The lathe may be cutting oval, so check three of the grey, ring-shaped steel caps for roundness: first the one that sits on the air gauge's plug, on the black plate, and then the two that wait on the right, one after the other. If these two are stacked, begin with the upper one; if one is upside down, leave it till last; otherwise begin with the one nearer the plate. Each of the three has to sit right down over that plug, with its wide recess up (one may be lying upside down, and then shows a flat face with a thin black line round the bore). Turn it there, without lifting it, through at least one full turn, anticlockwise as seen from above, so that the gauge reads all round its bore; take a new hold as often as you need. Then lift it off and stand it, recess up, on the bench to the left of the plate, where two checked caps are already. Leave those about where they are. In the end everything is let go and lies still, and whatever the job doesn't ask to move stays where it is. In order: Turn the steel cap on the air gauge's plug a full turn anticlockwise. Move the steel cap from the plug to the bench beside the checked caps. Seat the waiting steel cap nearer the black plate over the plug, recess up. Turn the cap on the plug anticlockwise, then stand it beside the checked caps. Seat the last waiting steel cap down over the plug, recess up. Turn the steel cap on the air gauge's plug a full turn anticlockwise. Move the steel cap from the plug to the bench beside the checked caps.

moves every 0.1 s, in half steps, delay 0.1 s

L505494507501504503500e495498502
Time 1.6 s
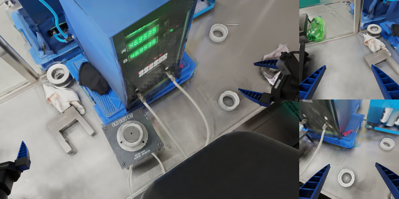C570 R577670330434559546557500582102e629625232 L397674276478558578596501527102e455667186

L519478527501516510500e482494504
L538456554500532521500e460486510
L562436574500548532500e441478515
L587428582499562543500e427468519
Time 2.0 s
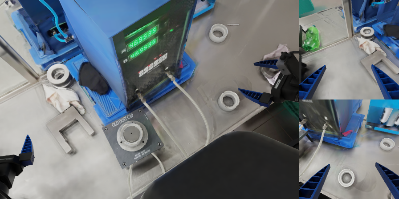C570 R577670330434559546557500582102e629625232 L403668284485556582599512510102e449665188

L608430577497570549500e416456522
L623442563493578556500e411444523
L630462542489582560500e407430526
L626486514483584562500e407416523
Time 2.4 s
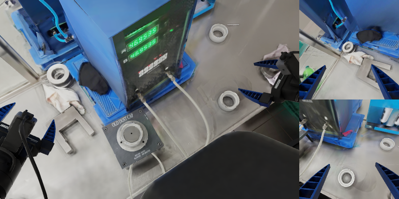C570 R577670330434559546557500582102e629625232 L429655298511559580573549453102e431653192

L608512483478582563500e413402520
L581534454473580563500e420392512
L549548429468574560500e431386504
L515554409465566554500e445382496
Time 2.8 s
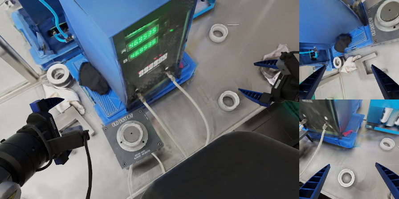C570 R577670330434559546557500582102e629625232 L446659292522577560517558420102e416635194

L486554395462558547500e457382487
L461546386461546540500e470386481
L449534384461536533500e483394474
L443522385462528527500e492404470
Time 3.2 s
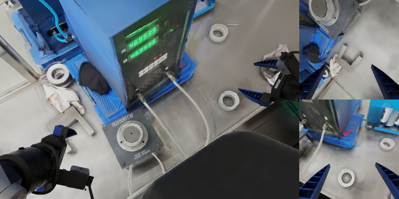C570 R577670330434559546557500582102e629625232 L443669270512595529467531411102e408612191

L445510395468520521500e501416466
L452504406474514513500e505432464
L463500424479510509500e507446467
L474498444484504505500e508462477
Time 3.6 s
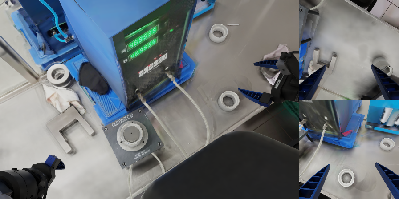C570 R577670330434559546557500582102e629625232 L433672249503600506451506413102e407596185

L484496468492502502500e505478487
L494498487e502492492
hold
hold
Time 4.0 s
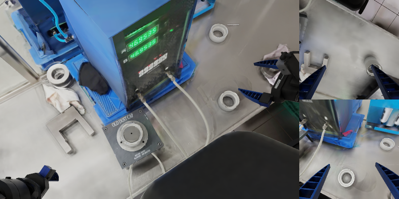C570 R577670330434559546557500582102e629625232 L430671243501600500450501414102e408592182

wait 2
L505500507501504498500e499504506
L519502527503514495500e495512525
L540504555506528490500e491522548
L562504577508540486500e493528574
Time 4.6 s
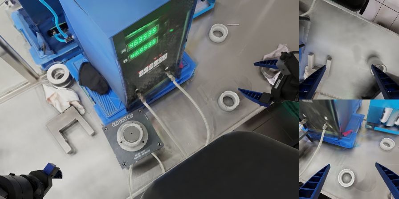C570 R577670330434559546557500582102e629625232 L433672247504600501443503418102e408594186

L581500592510552487500e498526598
L598498599510562490500e506520619
L608496598508570493500e522508632
L613494589508574498500e537494638
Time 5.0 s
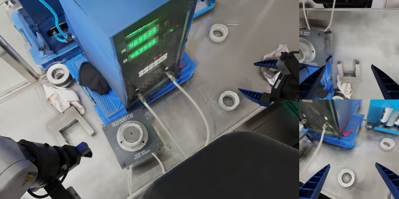C570 R577670330434559546557500582102e629625232 L451672265514599504416514447102e408598206

L610494578507576504500e553480634
L604496564506574510500e568470628
L592500552505568516500e578464613
L576502541504562518500e582462595
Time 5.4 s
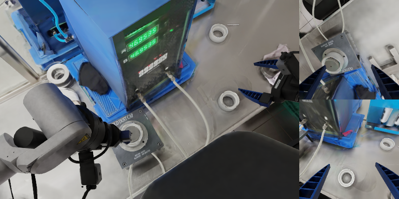C570 R577670330434559546557500582102e629625232 L473672280512599501401512499102e419595232

L557502530502550517500e574464572
L536502522503536515500e559472550
L520502514501522510500e539482529
L506502506500508504500e516492512
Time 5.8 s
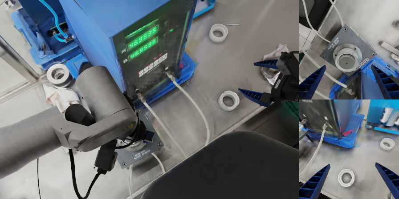C570 R577670330434559546557500582102e629625232 L484673286501600500406501533102e432589246

hold
hold
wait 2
L508520509500500500494
L516540516500500500494
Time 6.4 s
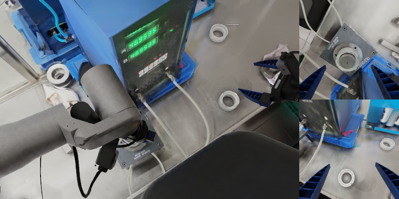C570 R577670330434559546557500582102e629625232 L485673287500600500406500533101e434588248

L511532509499500502488
L502528501499500502488e512494507
L498532499500500500492e509492505
L496532500
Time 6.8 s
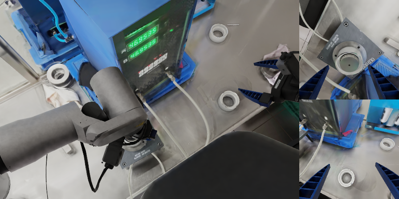C570 R577670330434559546557500582102e629625232 L487680288500600500406500533087e437590250

L498526499
L498522499
L499518497
L500514500
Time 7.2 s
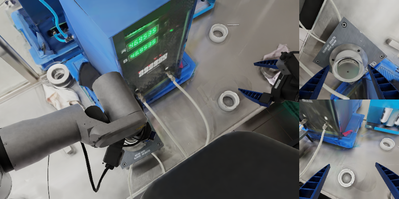C570 R577670330434559546557500582102e629625232 L486685288500600500406500534086e438592251

L500514500
L498514499
L499510497
L501506498
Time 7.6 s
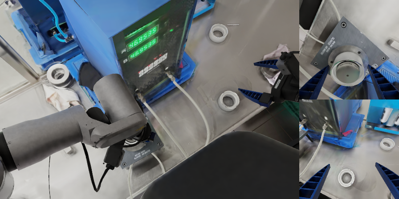C570 R577670330434559546557500582102e629625232 L486687288500600500406500534086e438593251

L500504500500500500494
L500504500500500500494
L498502499500500500488
L499502497500500500488
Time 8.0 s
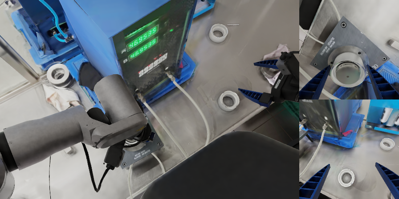C570 R577670330434559546557500582102e629625232 L486688288500600500406500534079e438593251

L500502500500500500488
L500500500500500500488
L500500500500500500488
L500500500500500500494
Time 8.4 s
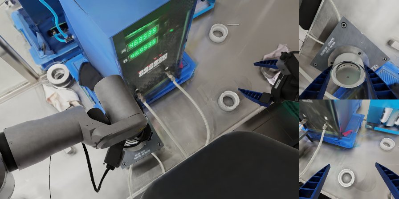C570 R577670330434559546557500582102e629625232 L486688288500600500406500534069e438593251

L500500500500500500494
L500500500500452500494
L500500500500404500504
L498500499500394500500
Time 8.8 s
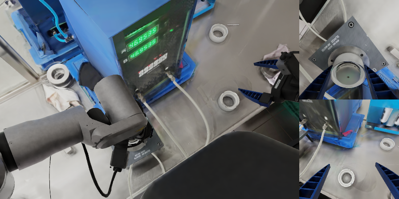C570 R577670330434559546557500582102e629625232 L487688288500600500400500508069e438593251

L498500499500394500500
L500500500500394500500
L500500500499392502500
L500500500499394502500
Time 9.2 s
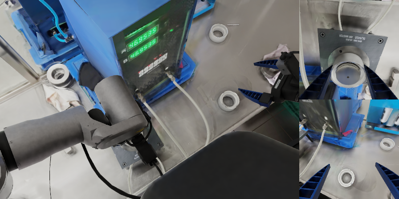C570 R577670330434559546557500582102e629625232 L487688288500600500427500431068e439592251

L500500500500394500504
L498500499500392500500
L498498499500392500500
L497498501499394502500
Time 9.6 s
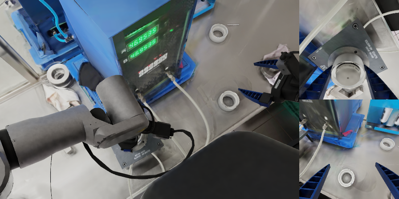C570 R577670330434559546557500582102e629625232 L487688288501600500502500400068e440590252

L499500502499394502500
L501498503502394501500
L500498500502394501500
L500498500500440500514
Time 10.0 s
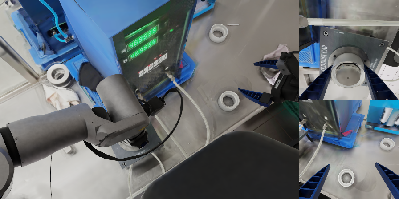C570 R577670330434559546557500582102e629625232 L487688288500600500575500434068e441589252

L499498502500488500512
L501498503500500500508
hold
hold
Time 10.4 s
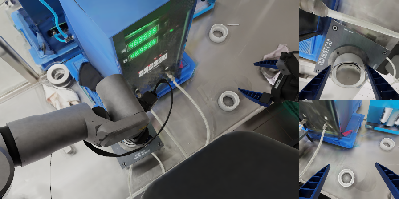C570 R577670330434559546557500582102e629625232 L487688288500600500584500446078e441588253

hold
L500500500500548500500
L500500500500596500500
L501500498500608500500
L501500498500608500500
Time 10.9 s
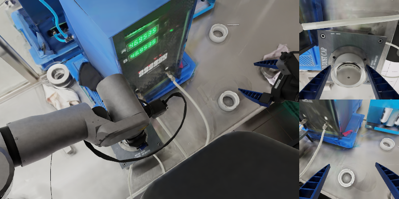C570 R577670330434559546557500582102e629625232 L487688288500600500550500414078e441589252

L501500498500606500500
L500500500500606500500
L500500500498606499500
L501500498498608499500
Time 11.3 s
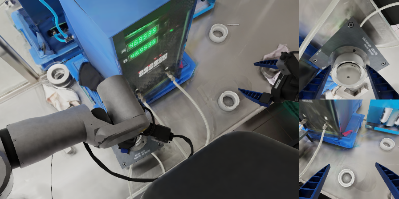C570 R577670330434559546557500582102e629625232 L487688288500600500460500408078e440590252

L500502500500606500500
L500502500500606500500
L501500498498606499500
L500500500498606499500
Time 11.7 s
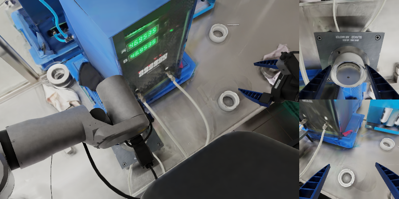C570 R577670330434559546557500582102e629625232 L487688288499600500405499468078e439592252

L498500499501606498500
L498500499501606498500
L500500500500606500500
L500500500500606500500
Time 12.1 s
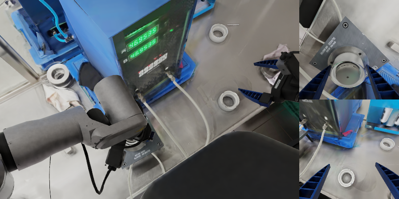C570 R577670330434559546557500582102e629625232 L486688288499600500413499549078e438593251

L503502499498606499500
L501502498498608499500
L501500498500608500500
L500500500500606500500
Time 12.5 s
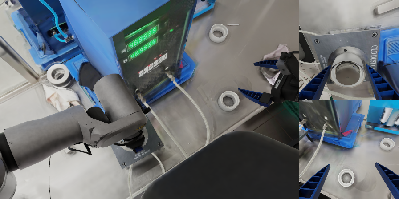C570 R577670330434559546557500582102e629625232 L486688288500600500478500597078e438595251

L502502501500558500494
L503502499500510500494
L501500498500500500488
L500500500500500500488
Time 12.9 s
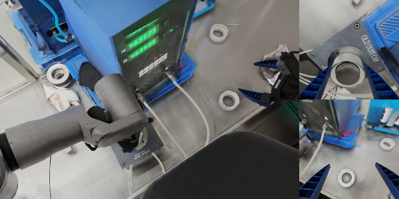C570 R577670330434559546557500582102e629625232 L486688288500600501503499600072e438595251

L500500500500500500488
L500500500500500500488
L500500500500500500494
L500500500500500500494
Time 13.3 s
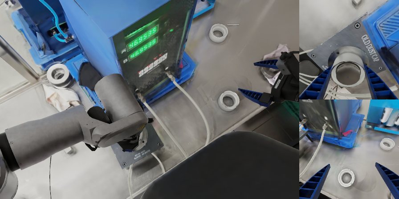C570 R577670330434559546557500582102e629625232 L487688288500600500503500600068e438595251

L500500500500452500494
L500500500500404500504
L500500500500392500500
L498500499500394500500e504480500
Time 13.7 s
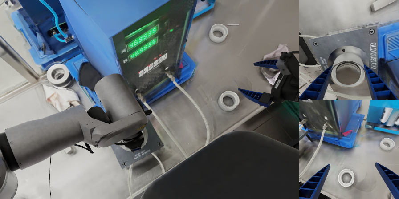C570 R577670330434559546557500582102e629625232 L487688288500600500457500590068e438595251

L498500499500394500500e504480500
L497500498500392500500
L498500499500392500500
L497500501500394500500
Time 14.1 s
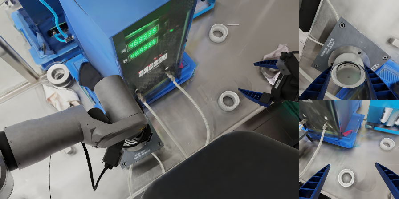C570 R577670330434559546557500582102e629625232 L487688288500600500404500529068e439592251

L500500500500394500500
L500500500500394500500
L500500500499394502500
L498500499499394502500
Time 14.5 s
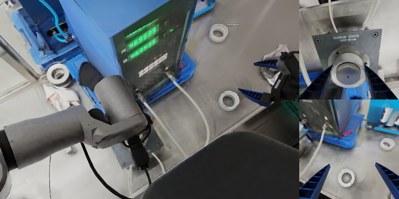C570 R577670330434559546557500582102e629625232 L487688288500600500414500449068e439590252

L498500499500394500500
L498500499500392500500
L500500500500392500500
L500500500499394502500
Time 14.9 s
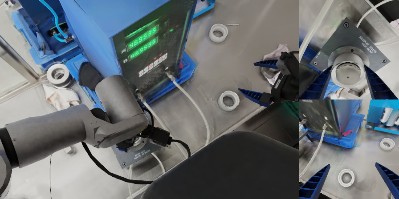C570 R577670330434559546557500582102e629625232 L487688288501600500481500402068e441588252

L498500499499394502500
L498500499500392500500e500502500
L497500501500392500500e497506501
L500500500500392500500
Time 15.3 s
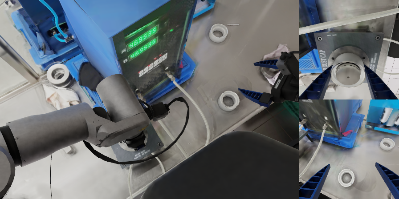C570 R577670330434559546557500582102e629625232 L487688288500600500567500426068e442587253

L500500500500440500500
L500500500500488500500
hold
hold
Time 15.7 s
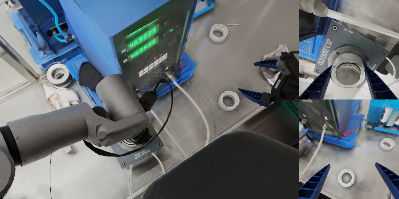C570 R577670330434559546557500582102e629625232 L487688288501600500584499446068e442587252

L500492500500500500490
L500482500
L499468502
L501460503
L501452503
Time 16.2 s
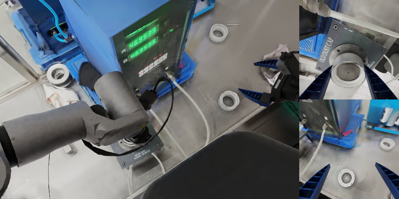C570 R577670330434559546557500582102e629625232 L487684288501600499585499447068e441585252

L501448503
L476454489502512501490
L455462474502522501490
L456474473500516500490
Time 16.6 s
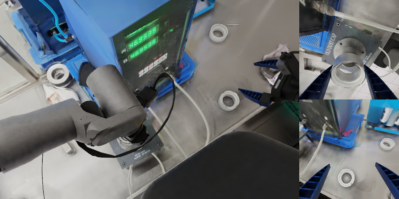C570 R577670330434559546557500582102e629625232 L482675285500600499580500440068e437580247

L457490474501514498490
L447502468500518500490
L439508461500518500490
L464506475500510500490
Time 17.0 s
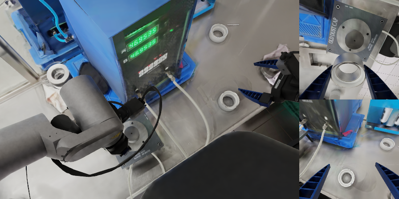C570 R577670330434559546557500582102e629625232 L473674280500600500572500431068e430578240

L464506475500510500490
L451506470500518500490
L438510460500518500490
L464506475500508500490
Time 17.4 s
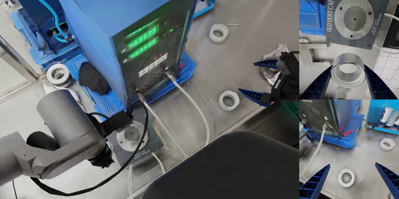C570 R577670330434559546557500582102e629625232 L464675274500600500564500423068e423578232

L464508475500508500490
L451510470500518500490
L437514462498518499490
L464508478500508500490e476516461
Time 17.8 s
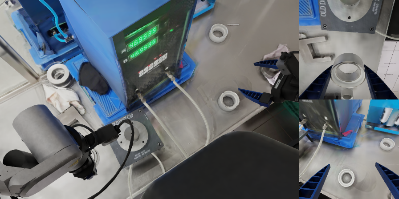C570 R577670330434559546557500582102e629625232 L453677267500600500554500416068e416580222

L464512478500508500490e478520462
L454520472501518498490
L437524464500516500490
L464514478498508499490
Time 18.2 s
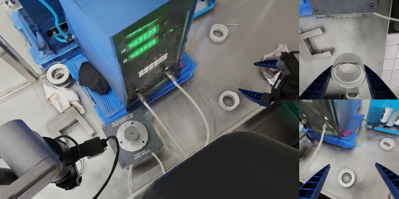C570 R577670330434559546557500582102e629625232 L443681261500600500545500410068e412583213

L465516480500510500490
L452524475500516500490
L440532464497516501490
L465518480500508500490e489520466
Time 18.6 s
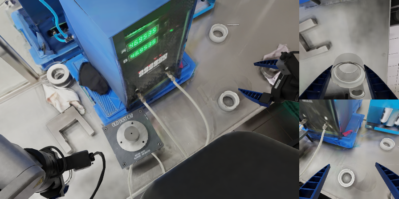C570 R577670330434559546557500582102e629625232 L435684257500600500536500407068e410584206

L470528483500508500490e490526473
L467544481501518498490
L457554474500518500490
L473562482500516500490
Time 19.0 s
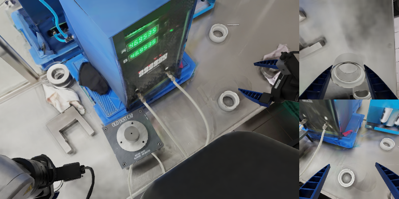C570 R577670330434559546557500582102e629625232 L427693253500600500523500403068e408590202

L491570492498516499490
L500572496498518499490
L500544496500510500490e497538505
L500530496e497534498
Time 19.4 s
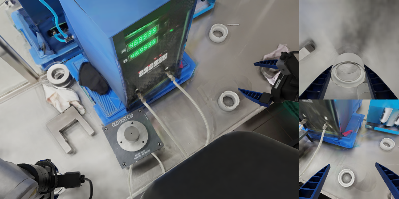C570 R577670330434559546557500582102e629625232 L426705252500600500514500401068e407595203

L502532501
L502528501
L501520498
L498510499
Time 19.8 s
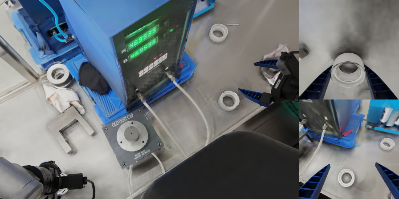C570 R577670330434559546557500582102e629625232 L426710252500600500513500401068e407600203

L500506500
L502504501500500500514
L500502500500500500511
L500500500498500499507
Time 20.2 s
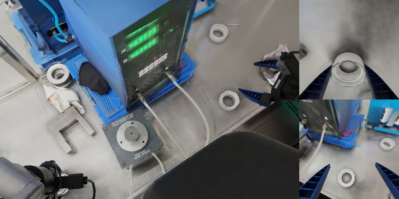C570 R577670330434559546557500582102e629625232 L426711252500600500513500401074e407601204

hold
hold
hold
L500460500500500500508
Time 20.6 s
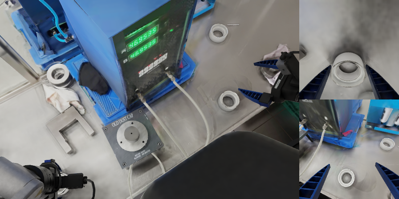C570 R577670330434559546557500582102e629625232 L426712252501600500513500401078e407600203

L500420500500500500508
L499392506502500501505
L499384506
L498378508
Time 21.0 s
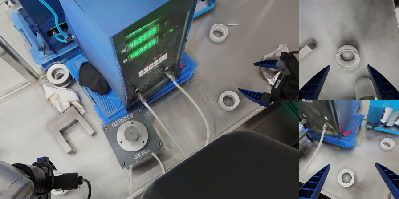C570 R577670330434559546557500582102e629625232 L426695251501600499513498401085e407592199

L497380505
L499428506503548502500
L499478506503596502500
L501500498500608500500
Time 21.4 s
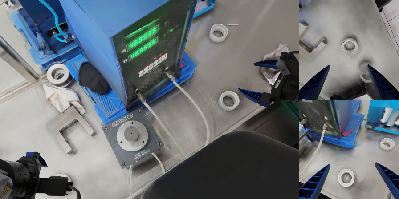C570 R577670330434559546557500582102e629625232 L425677252500600500487500401085e409584193

L500500500498608499500
L501500498498606499500
L501500498500606500500
L501500498501558498500
